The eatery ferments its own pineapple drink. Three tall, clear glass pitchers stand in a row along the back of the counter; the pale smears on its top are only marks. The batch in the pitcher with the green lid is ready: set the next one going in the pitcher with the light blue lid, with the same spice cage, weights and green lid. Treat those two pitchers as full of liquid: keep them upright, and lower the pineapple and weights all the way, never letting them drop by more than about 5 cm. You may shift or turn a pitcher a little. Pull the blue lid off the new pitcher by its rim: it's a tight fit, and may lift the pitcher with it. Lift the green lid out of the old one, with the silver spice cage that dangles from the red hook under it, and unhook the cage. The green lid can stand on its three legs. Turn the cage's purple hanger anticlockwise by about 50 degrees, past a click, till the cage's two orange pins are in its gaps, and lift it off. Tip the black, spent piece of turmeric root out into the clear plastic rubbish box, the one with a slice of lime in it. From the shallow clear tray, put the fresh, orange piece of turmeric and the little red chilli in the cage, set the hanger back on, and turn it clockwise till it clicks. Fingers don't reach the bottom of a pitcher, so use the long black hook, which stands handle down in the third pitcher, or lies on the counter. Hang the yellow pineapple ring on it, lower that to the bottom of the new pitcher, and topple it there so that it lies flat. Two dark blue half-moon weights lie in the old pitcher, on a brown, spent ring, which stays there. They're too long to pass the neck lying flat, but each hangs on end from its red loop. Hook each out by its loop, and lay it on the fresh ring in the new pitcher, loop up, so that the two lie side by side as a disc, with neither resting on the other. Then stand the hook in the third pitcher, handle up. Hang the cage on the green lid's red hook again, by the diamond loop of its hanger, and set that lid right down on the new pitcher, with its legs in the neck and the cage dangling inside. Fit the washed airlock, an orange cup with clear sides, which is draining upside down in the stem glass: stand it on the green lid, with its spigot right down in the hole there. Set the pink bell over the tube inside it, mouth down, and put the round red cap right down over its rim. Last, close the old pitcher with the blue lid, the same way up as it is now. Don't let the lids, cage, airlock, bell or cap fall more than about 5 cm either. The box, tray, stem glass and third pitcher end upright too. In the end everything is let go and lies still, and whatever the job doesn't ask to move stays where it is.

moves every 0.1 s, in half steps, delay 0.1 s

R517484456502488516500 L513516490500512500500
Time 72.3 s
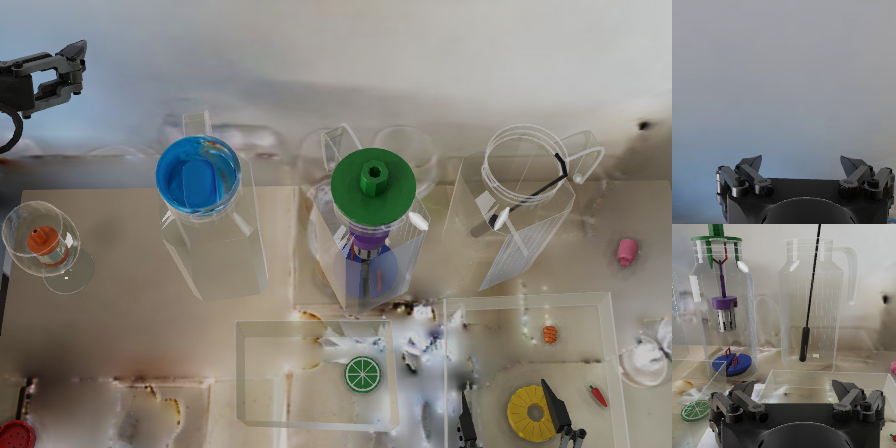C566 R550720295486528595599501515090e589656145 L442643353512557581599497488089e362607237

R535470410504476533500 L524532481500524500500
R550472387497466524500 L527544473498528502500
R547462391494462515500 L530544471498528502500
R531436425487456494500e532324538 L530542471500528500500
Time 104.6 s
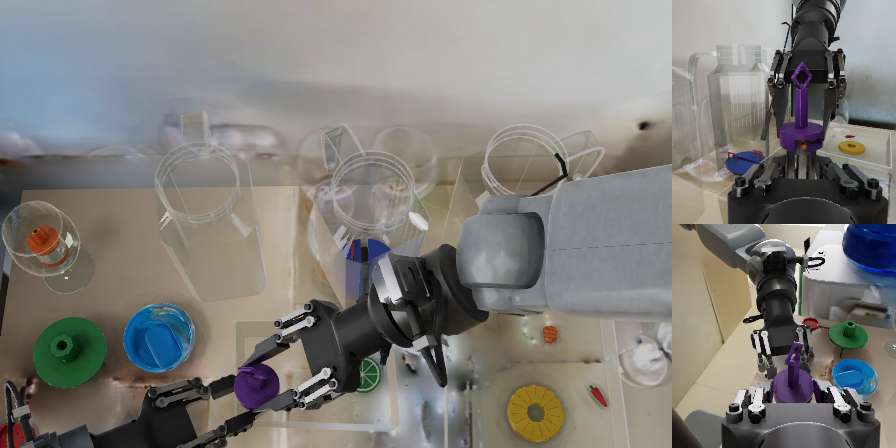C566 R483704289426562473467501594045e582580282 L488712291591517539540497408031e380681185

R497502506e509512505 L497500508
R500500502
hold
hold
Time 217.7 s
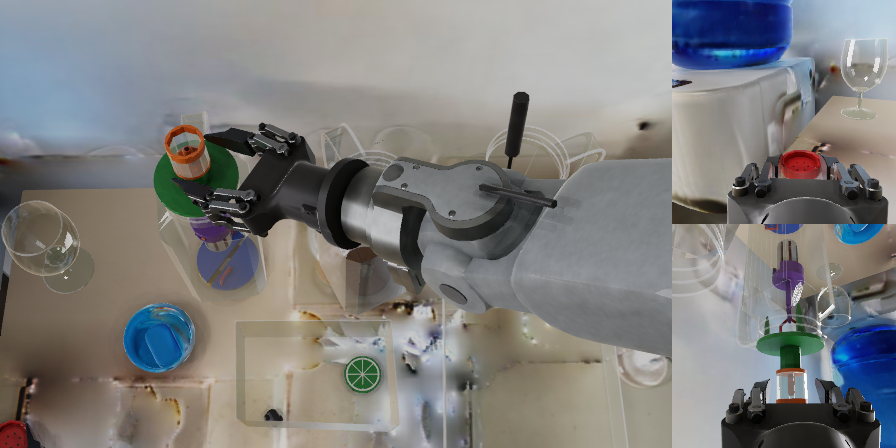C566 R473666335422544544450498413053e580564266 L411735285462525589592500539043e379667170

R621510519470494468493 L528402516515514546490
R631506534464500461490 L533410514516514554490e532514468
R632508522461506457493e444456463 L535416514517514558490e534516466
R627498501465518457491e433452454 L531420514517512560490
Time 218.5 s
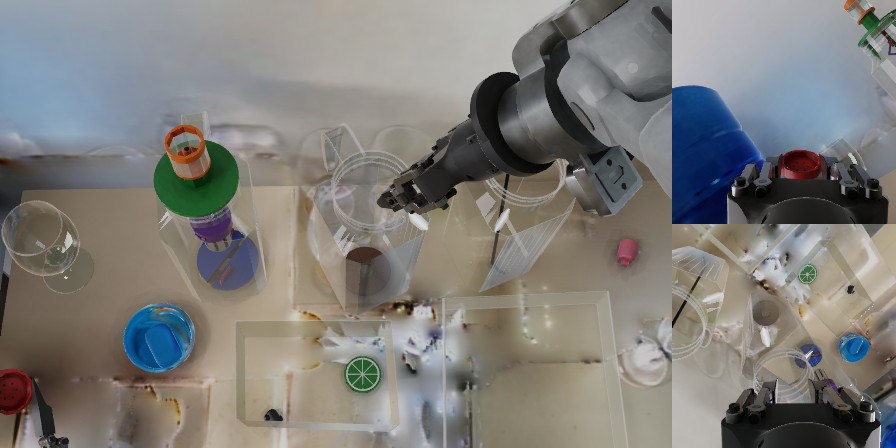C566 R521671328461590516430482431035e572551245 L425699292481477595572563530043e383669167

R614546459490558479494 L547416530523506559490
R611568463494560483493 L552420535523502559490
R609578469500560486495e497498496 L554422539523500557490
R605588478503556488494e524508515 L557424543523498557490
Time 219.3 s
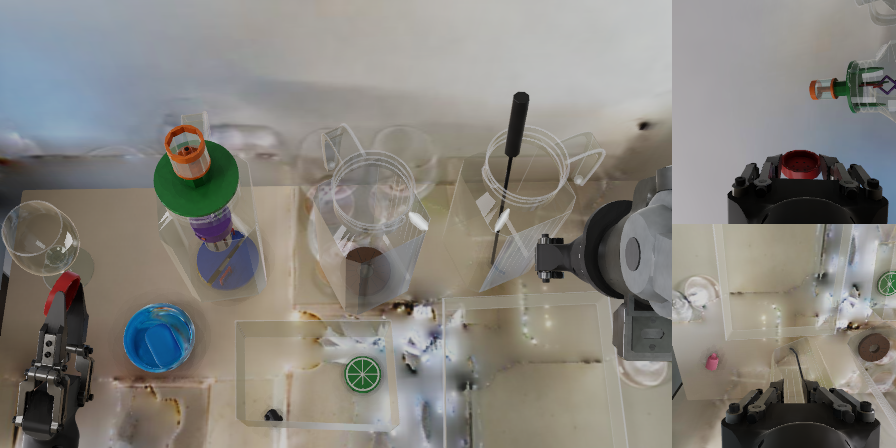C566 R563698323498593537400497501022e570550246 L446670308519449584499585552043e379677180

R586598502512536497500 L543448542521498561490
R591598511515532496500 L536458537521496563490e473484537
R593598515515526494500 L530462534521496563490e483484522
R588602523513522493500 L518468532521494561490
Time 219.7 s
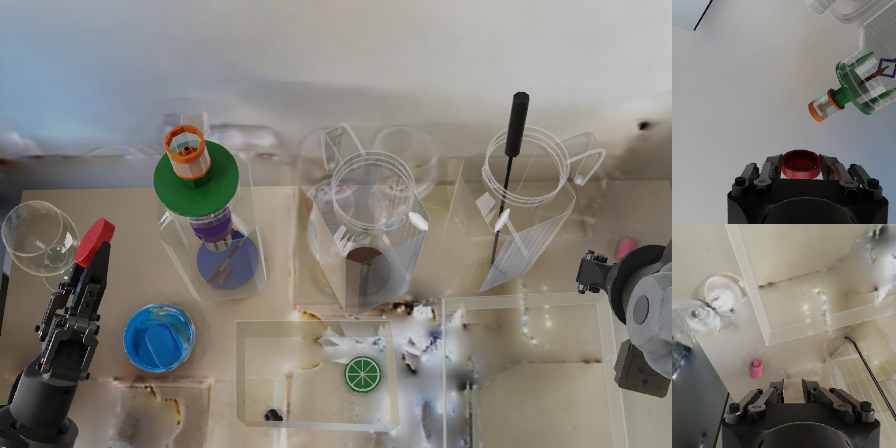C566 R581715328511587549403499524022e581562262 L454662317540452578461568562043e372673192

R579606528511518495500 L516468530523496561490
R545570513504510498500 L513476528523496563490e478466519
R515532496 L509478525525496563490e485472508
R498504500 L501482524523496561490
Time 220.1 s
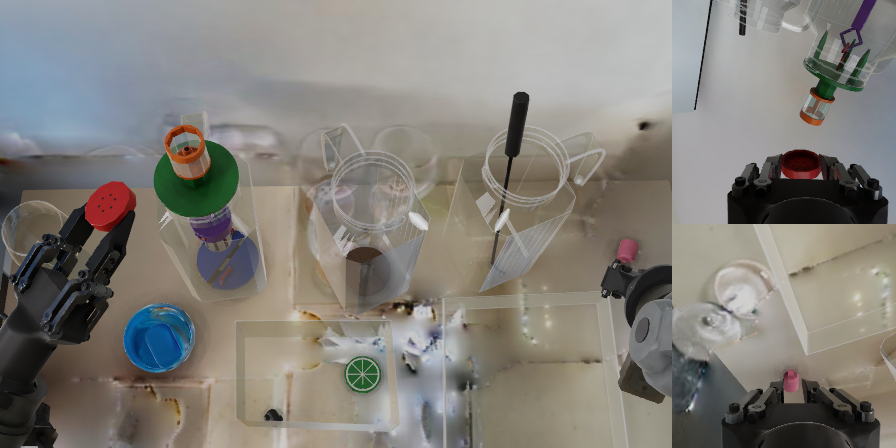C566 R594730332519583553406500534022e589577276 L458656323560465572433527569043e366665197

L501488522523496561490
L501492512514498536490e494484501
L500496502503500510490e507514489
hold
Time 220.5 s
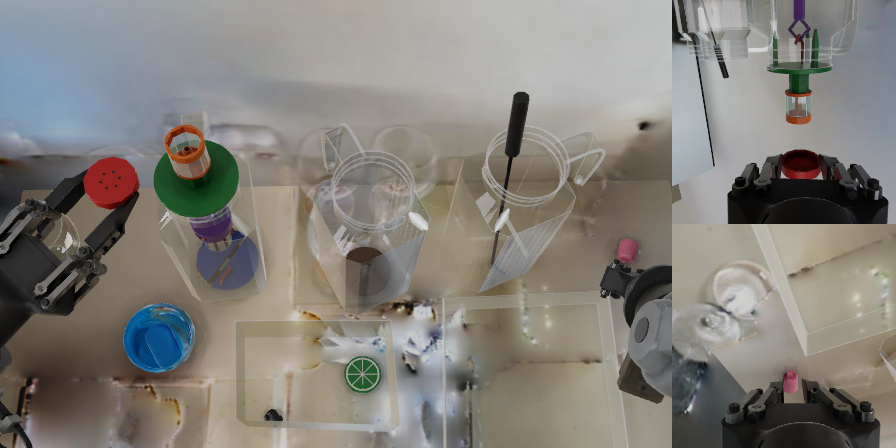C566 R594730332518583553406499534022e589577276 L458655326567475570428502569043e363659199

L504498498
L504500498
hold
hold
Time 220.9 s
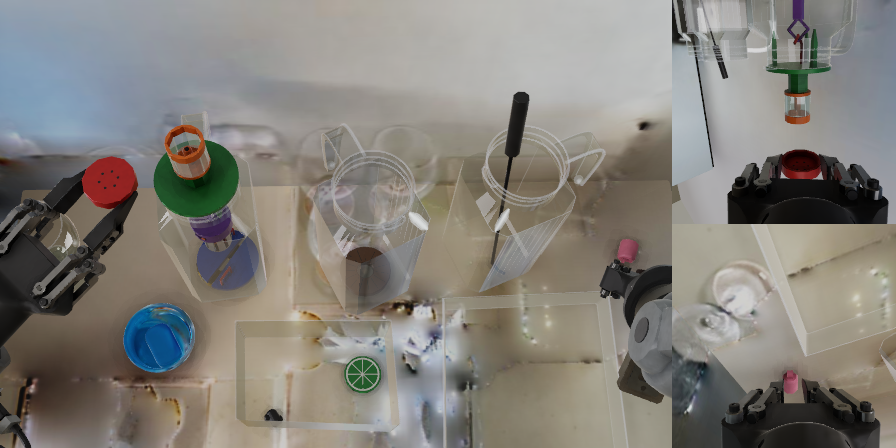C566 R594730332518583553406499534022e589578276 L458654326567475570428502569043e363660198

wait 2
R507526509
R514550520
R512550518
R507534513
R501516508500500500478
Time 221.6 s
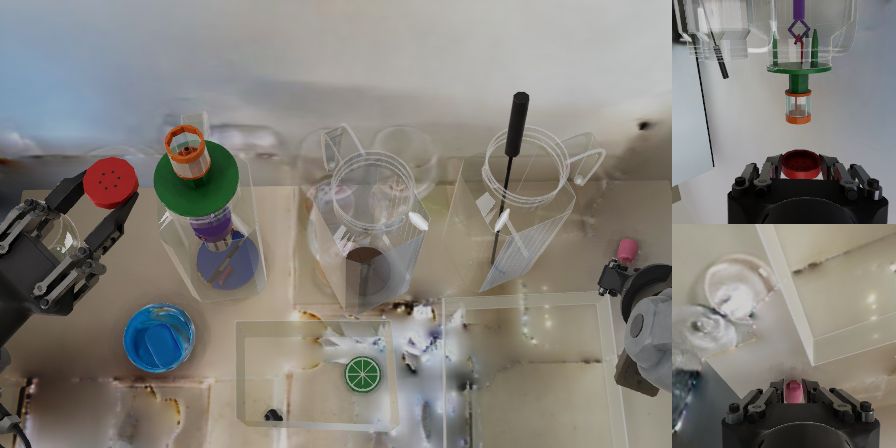C566 R596738336518583553406499534022e591584281 L458654326567475570428502569043e363660198

R502506504500500500478
R500500500500500500487
hold
hold
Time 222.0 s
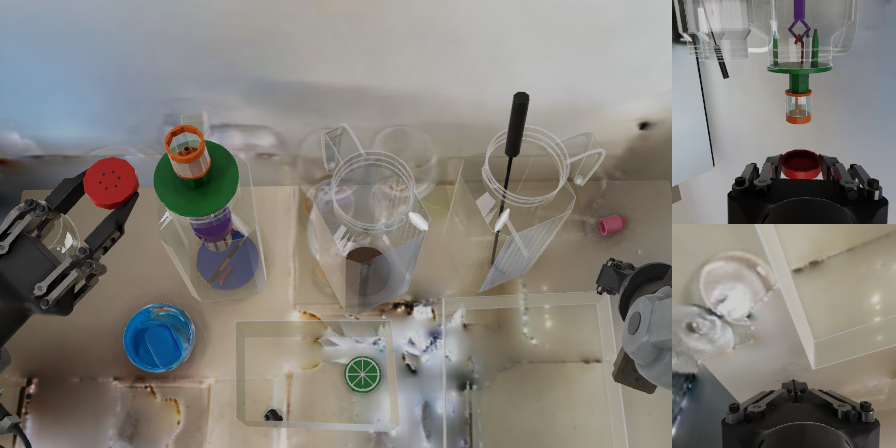C566 R596739336518583553406499534000e591586282 L458654326567475570428502569043e363660198

hold
hold
hold
hold
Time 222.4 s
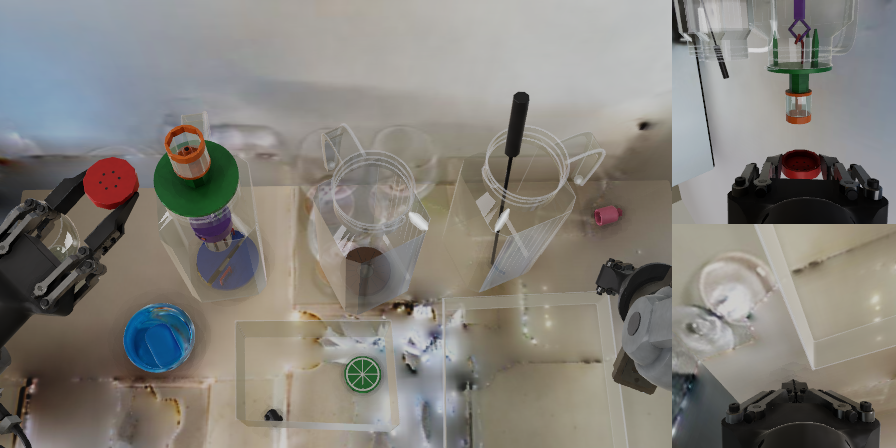C566 R595739336518583553406499534000e591586282 L458654326567475570428502569043e363660198

hold
hold
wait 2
R510468499492506499519
R516438498484510500519
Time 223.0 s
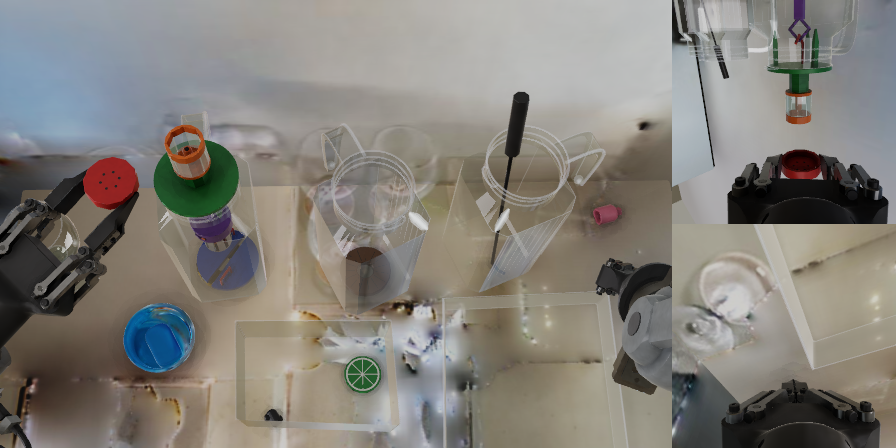C566 R596738335519584551406500535001e590584280 L458654326567475570428502569043e363660198

R518420516483516504528
R521426523483524506517
R514440534487530510511
R503454541488534517500
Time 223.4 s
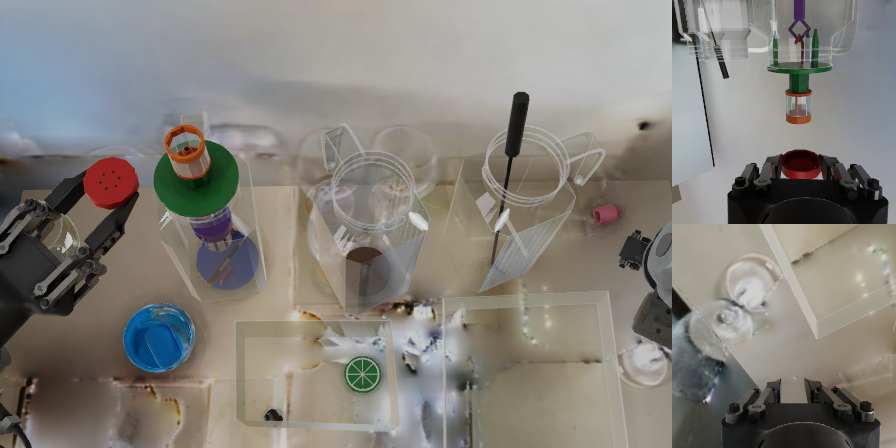C566 R599725335521592532414502551031e588573272 L458654326567475570428502569043e363660198

R495474542492536519500
R493486543498538520500
R484502536497538524500
R482510534499538524500
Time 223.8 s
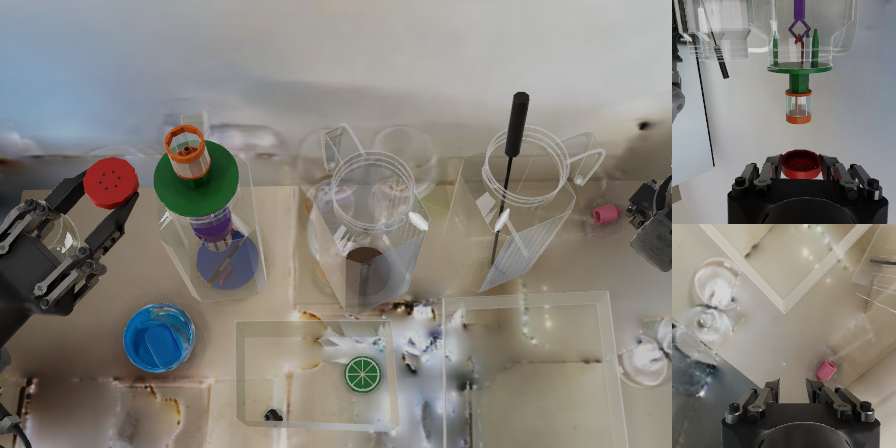C566 R598722341515596523429494570032e590574271 L458654326567475570428502569043e363660198

R480518536501538522500e516530518
R478524534503538523500e516532520
R478528534503538523500
R476530531503538523500
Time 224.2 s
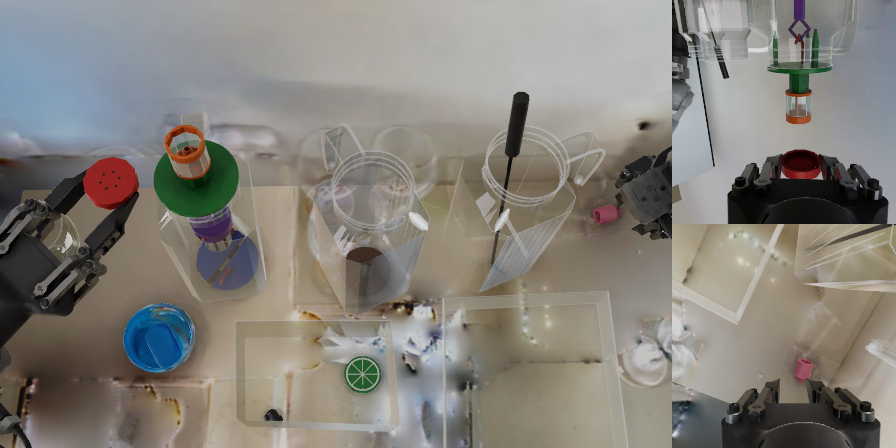C566 R592726349503597522457481588032e594580274 L458654326567475570428502569043e363660198

R486520518502522514500
R496508503502506504500
hold
hold
